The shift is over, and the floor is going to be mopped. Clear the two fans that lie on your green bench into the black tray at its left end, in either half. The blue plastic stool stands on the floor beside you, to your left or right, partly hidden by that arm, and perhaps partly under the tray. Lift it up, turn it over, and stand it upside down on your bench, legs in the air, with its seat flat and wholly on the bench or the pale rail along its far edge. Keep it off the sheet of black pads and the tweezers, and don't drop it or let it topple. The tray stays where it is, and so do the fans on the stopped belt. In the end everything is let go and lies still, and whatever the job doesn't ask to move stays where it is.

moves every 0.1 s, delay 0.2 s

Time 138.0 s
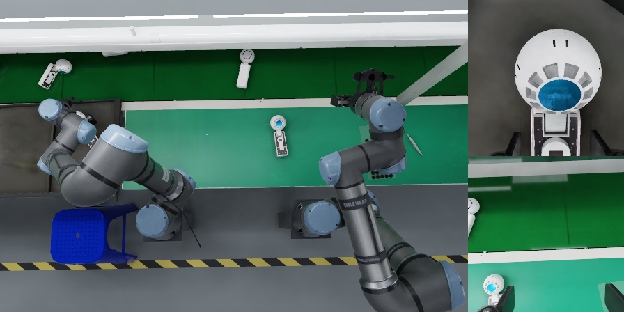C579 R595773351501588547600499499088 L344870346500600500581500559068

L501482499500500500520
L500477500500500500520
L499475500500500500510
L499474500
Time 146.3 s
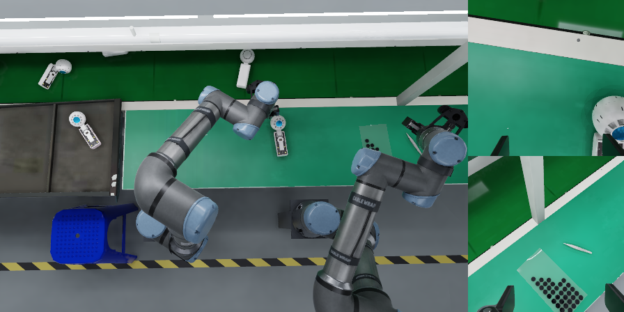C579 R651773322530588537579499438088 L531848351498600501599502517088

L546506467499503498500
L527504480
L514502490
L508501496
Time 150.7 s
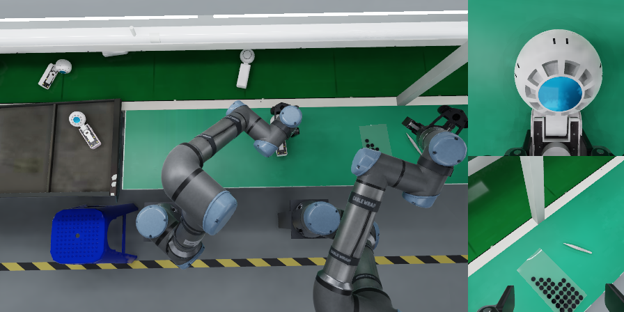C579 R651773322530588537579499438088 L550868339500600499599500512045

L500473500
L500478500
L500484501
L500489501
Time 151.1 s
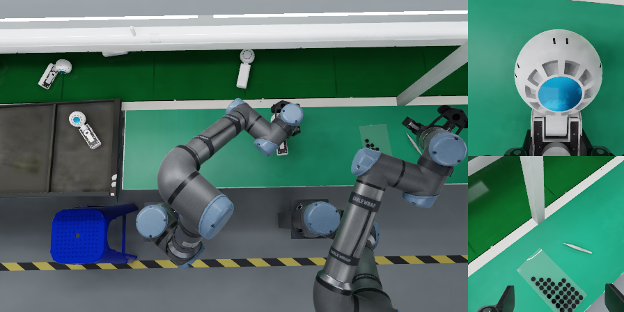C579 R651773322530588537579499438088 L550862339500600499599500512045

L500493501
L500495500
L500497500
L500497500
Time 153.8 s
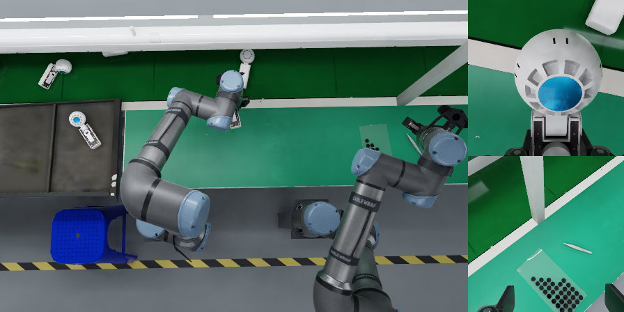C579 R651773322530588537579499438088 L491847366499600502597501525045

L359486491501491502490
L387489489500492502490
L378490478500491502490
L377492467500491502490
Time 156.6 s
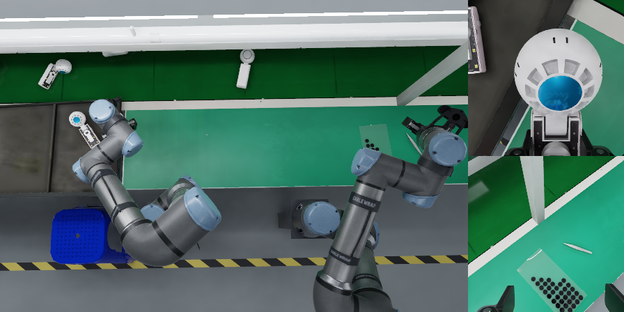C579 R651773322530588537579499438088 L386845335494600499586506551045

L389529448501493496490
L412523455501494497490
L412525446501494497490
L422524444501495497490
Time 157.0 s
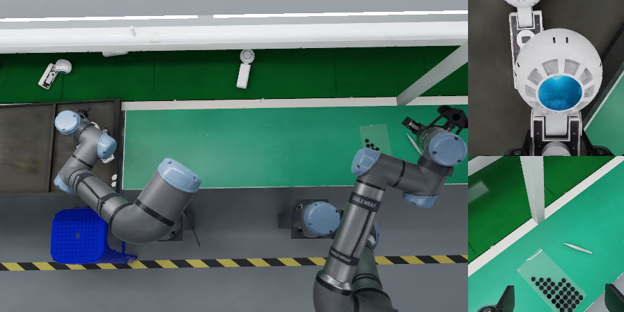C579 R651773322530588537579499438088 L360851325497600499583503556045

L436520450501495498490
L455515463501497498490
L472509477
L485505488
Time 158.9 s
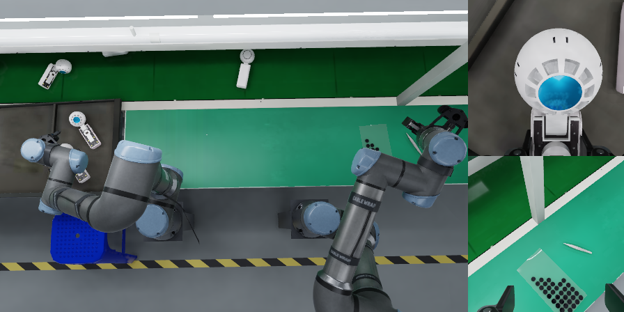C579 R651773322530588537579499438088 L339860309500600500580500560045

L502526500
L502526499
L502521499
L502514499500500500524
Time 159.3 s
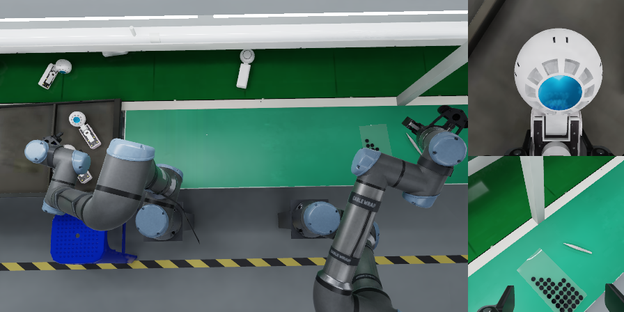C579 R651773322530588537579499438088 L339866309500600500580500560045

L502509500500500500524
L502505500500500500524
L502503500500500500524
L502502499500500500523
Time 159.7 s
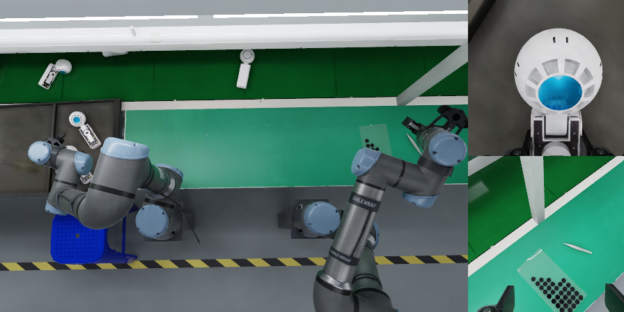C579 R651773322530588537579499438088 L339869309500600500580500560045

L502502499500500500506
L502501499
hold
hold
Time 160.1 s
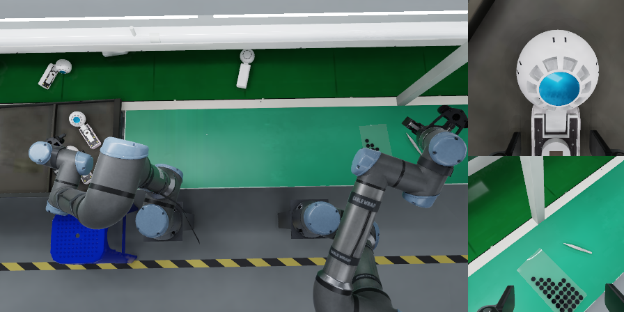C579 R651773322530588537579499438088 L339869309500600500580500560068

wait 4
L500494500500500500520
L500488500500500500520
L500483500499500499520
L499478500500500500520
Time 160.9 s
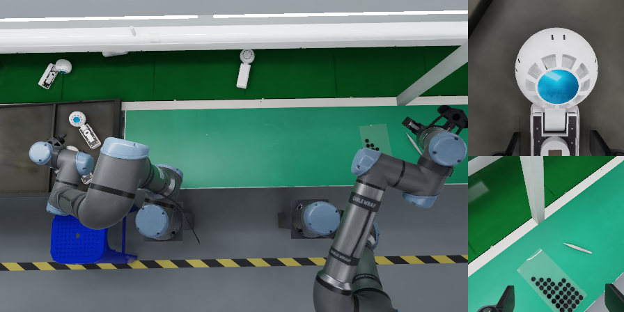C579 R651773322530588537579499438088 L340869309500600500580500560068

L499476500500500500510
L499475500
L499475501
L499475501
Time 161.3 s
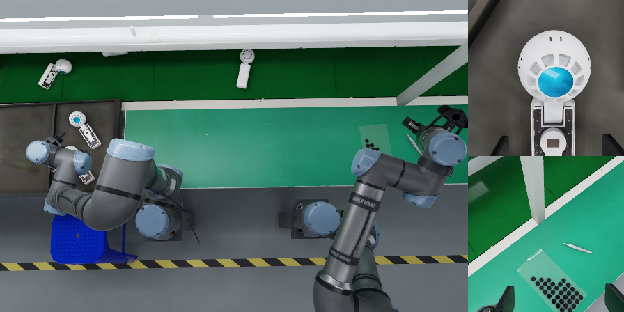C579 R651773322530588537579499438088 L340864309500600500580500560088

L499479501
L499479501
L499479501
L499477501
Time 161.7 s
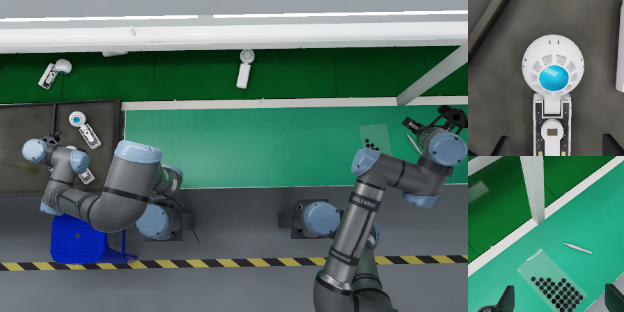C579 R651773322530588537579499438088 L340859309500600500580500560088

L499476501
L499475501
L499474501
L499474501
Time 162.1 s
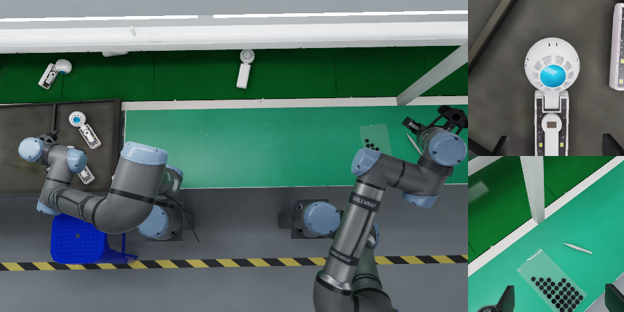C579 R651773322530588537579499438088 L340853309500600500580500560088

L499474501
L499479500
L499485500
L499491500
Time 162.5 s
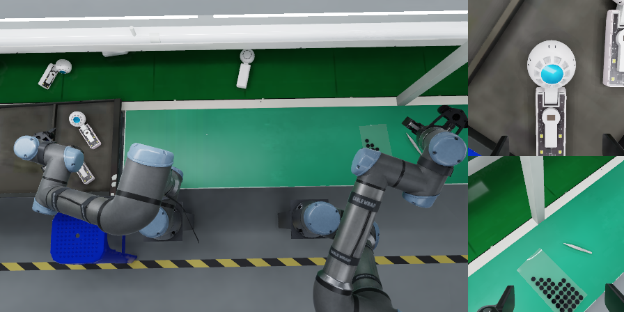C579 R651773322530588537579499438088 L340847309500600500580500560088

L499495501
L499497501
L499498501
hold
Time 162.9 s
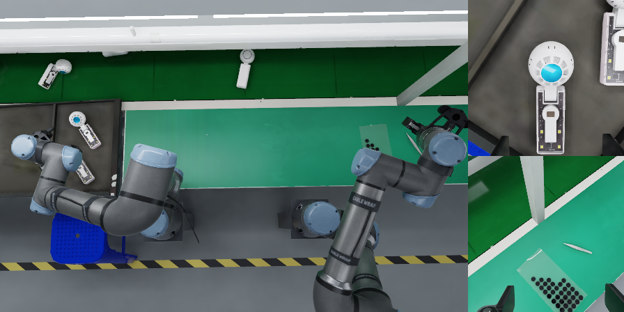C579 R651773322530588537579499438088 L340845309500600500580500560088

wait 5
L496501498500499499500
L486502494500499496500
L471503487502498491500
L452506476504496486500
L434508463507495480500
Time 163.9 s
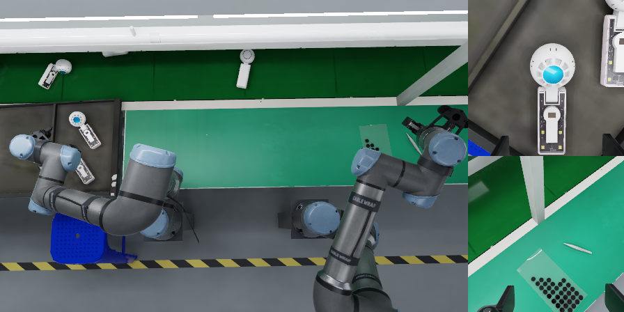C579 R651773322530588537579499438088 L337845308502600500580498560088

L417513448511493476500
L404517430516490473500
L424515441514492479500
L420520426517490479500
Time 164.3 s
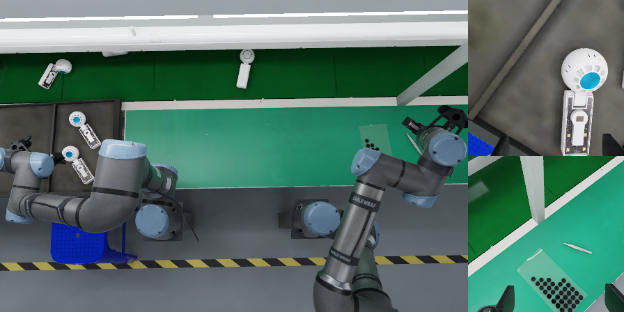C579 R651773322530588537579499438088 L324847301515599506576484563088

L418525410521487479500
L435521424518489483500
L432527406523487483500
L434533390526484484500
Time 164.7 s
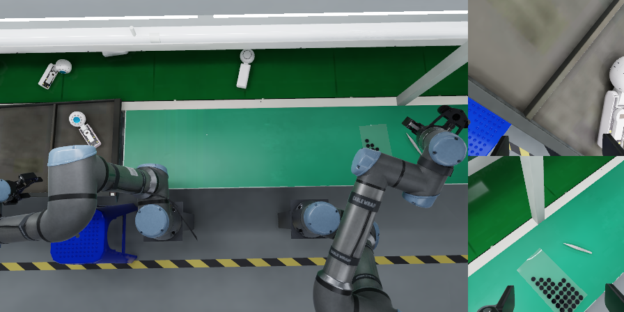C579 R651773322530588537579499438088 L304851283532592522566462565088

L449528409522487488500
L451533393525484489500
L458537384527482491500
L469530406522485493500
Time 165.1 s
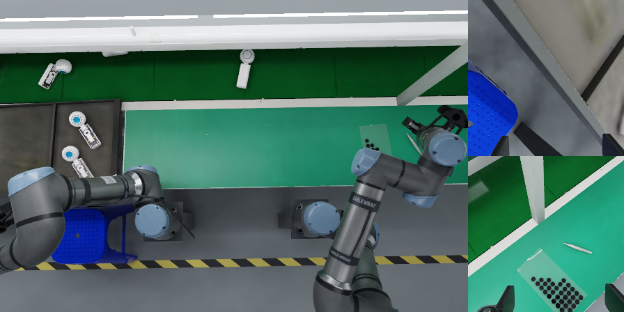C579 R651773322530588537579499438088 L287858257540580545551440562088

L474534397523483495500
L481535397523482496500
L486535397522482498500
L491533406520483499500
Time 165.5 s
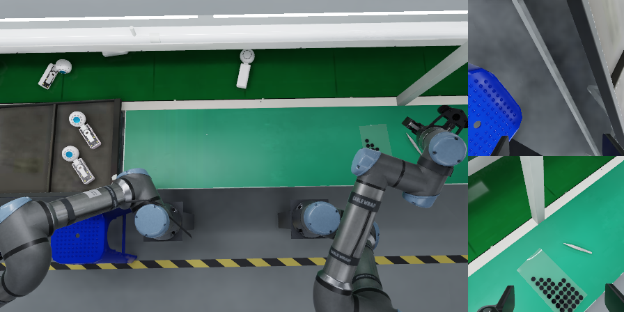C579 R651773322530588537579499438088 L280866233536567565539426554088

L496526427516486500500
L499518452510491500500
L500511472506495500500
L501506485503497500500
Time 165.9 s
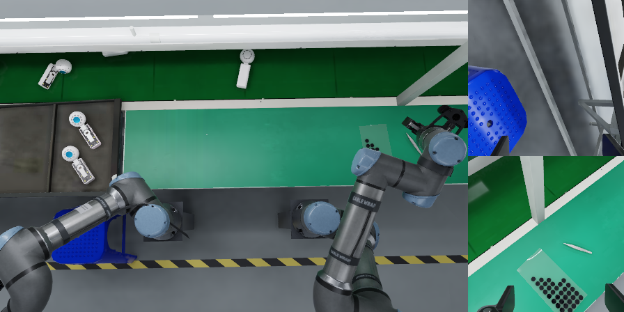C579 R651773322530588537579499438088 L278873212527555579532417547088

L501503493
L501502496
L501501498
L501501498
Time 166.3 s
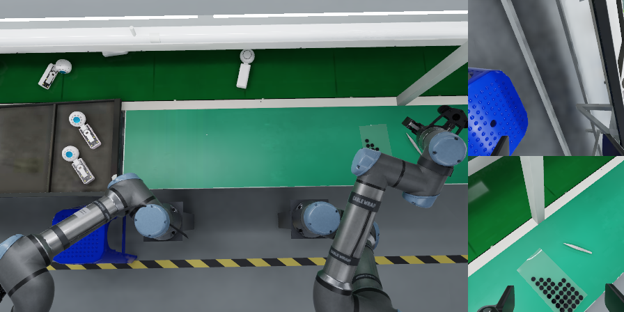C579 R651773322530588537579499438088 L278875208525553581531416546088

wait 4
L502508497502499499500
L505525489505497497500
L511550479510493495500
L520580468515488492500
L531608461521483490500
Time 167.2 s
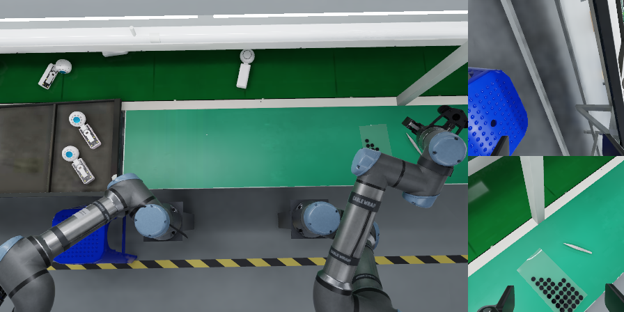C579 R651773322530588537579499438088 L279878206524551583529415544088

L527591468517485492500
L536606469521482491500
L545616473523480491500
L537594480519484493500
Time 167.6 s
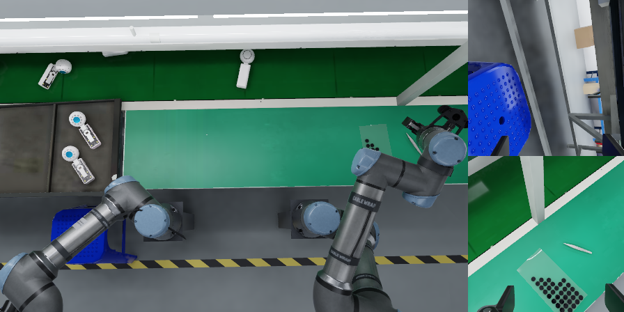C579 R651773322530588537579499438088 L285901198516536592518407533088

L545604484521481492500
L549605491521480492500
L553606497522479492500
L550597502520481493500
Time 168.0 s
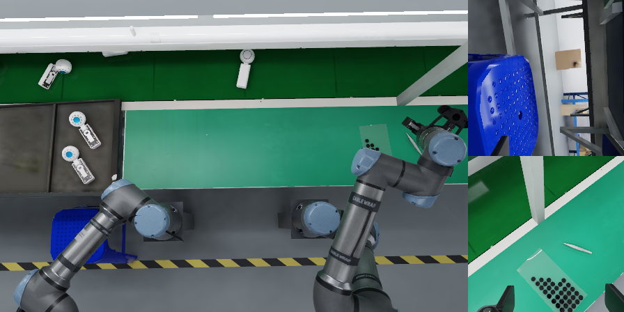C579 R651773322530588537579499438088 L294923193505520598509402520088

L541576505516485495500
L527551505511490496500
L516530504506494498500
L508515502503497499500
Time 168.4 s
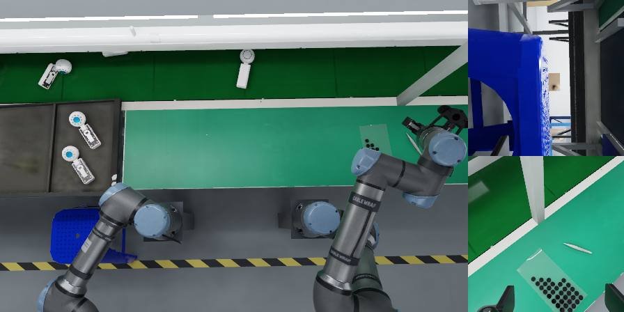C579 R651773322530588537579499438088 L307948193489503599501400503088

L504507501
L502503501
hold
hold
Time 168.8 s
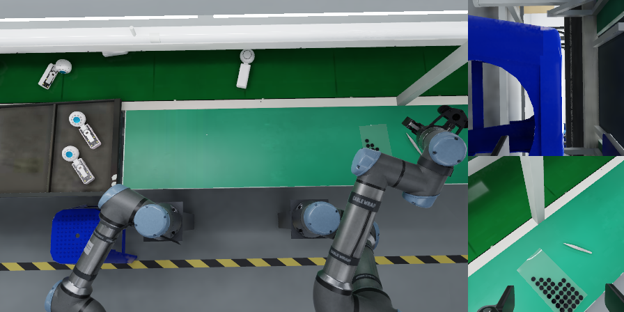C579 R651773322530588537579499438088 L309952194486500599500400500088

hold
L500500507500500500487
L500500512500500500487
L499499518500500500487
L498498520
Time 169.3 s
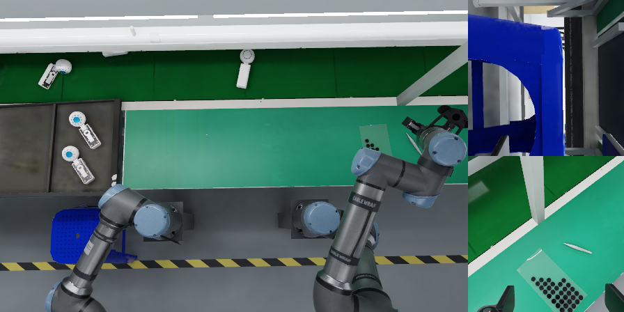C579 R651773322530588537579499438088 L309952195486500599500400500088

L498498522500500500495
L498498523
L498498522
L498498522500500500491
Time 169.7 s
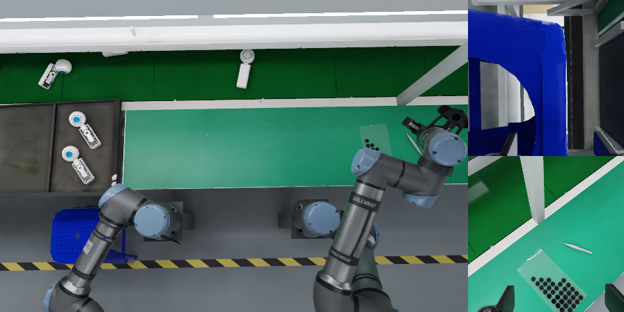C579 R651773322530588537579499438088 L309952200486500599500400500075

L497498522500500500491
L497498523500500500491
L496498523
L496498522
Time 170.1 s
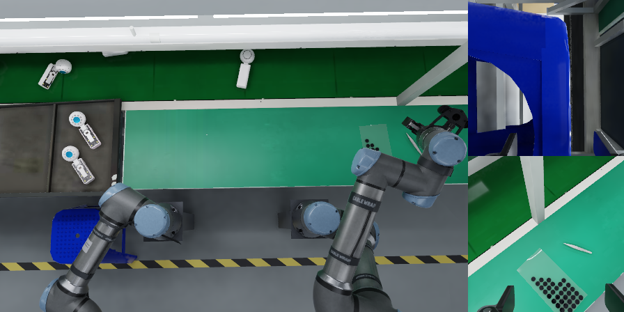C579 R651773322530588537579499438088 L309952206486499599500400499070

L496498521
L496498519
L497498515
L497498510499500500460
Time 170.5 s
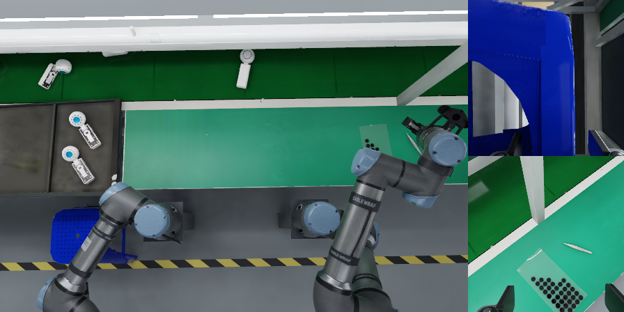C579 R651773322530588537579499438088 L308952211486499599500400499066

L498498505499500500460
L498498502499500500460
L498498500
L499498500500500500460
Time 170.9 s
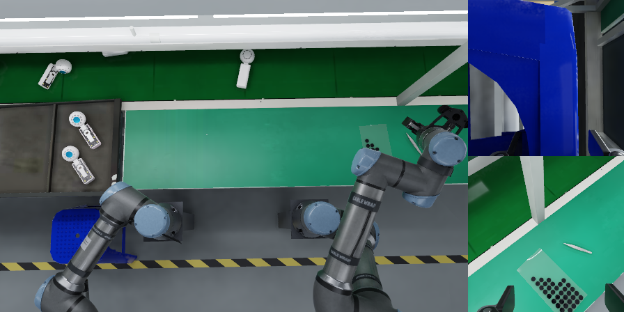C579 R651773322530588537579499438088 L308952214486500599500400500056

L499498499500500500461
L499498499500500500469
L499498499500500500469
L499498499500500500469
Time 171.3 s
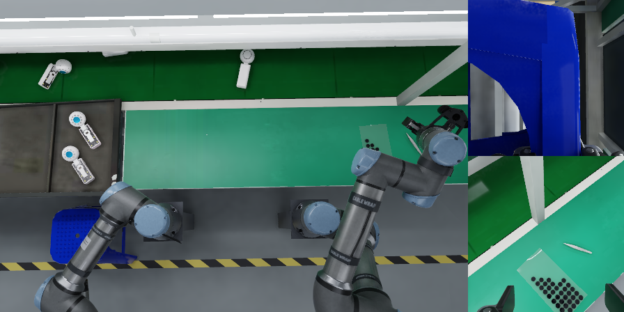C579 R651773322530588537579499438088 L307952214486500599500400500031

L499498499
L499498499
L499498499
L499498499
L499492499
L499487500
L500482500
L500479501
L500477501
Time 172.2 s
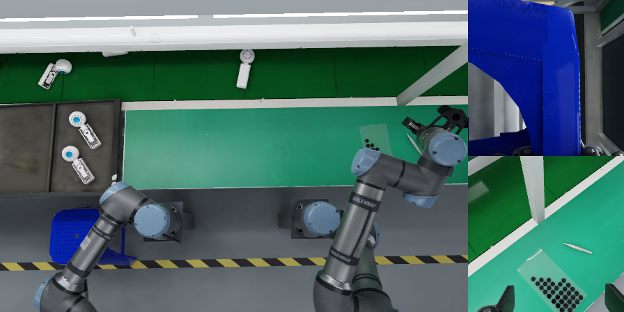C579 R651773322530588537579499438088 L307950213486500599500400500032

L500478501
L500483501
L501489501
L501494501
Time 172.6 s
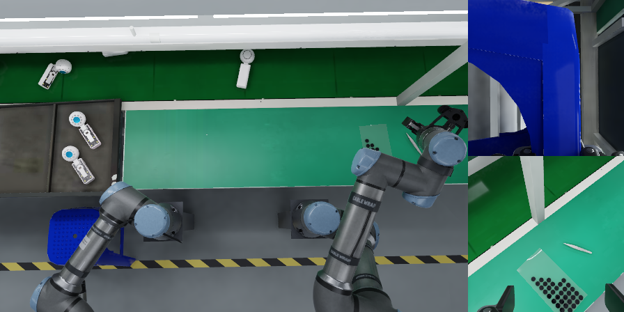C579 R651773322530588537579499438088 L307945213486500599500400500032

L501497501
hold
hold
hold
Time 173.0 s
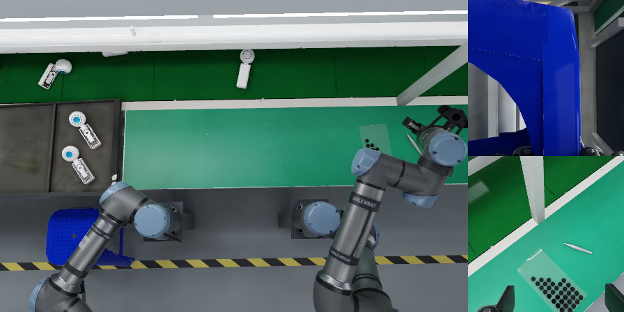C579 R651773322530588537579499438088 L307943213486500599500400500032

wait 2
L499499500
L495494497498502499490
L489484494495504498490
L481472490491507496490
L472459486487509494490
L464445484483511492490
L457432484478512490490
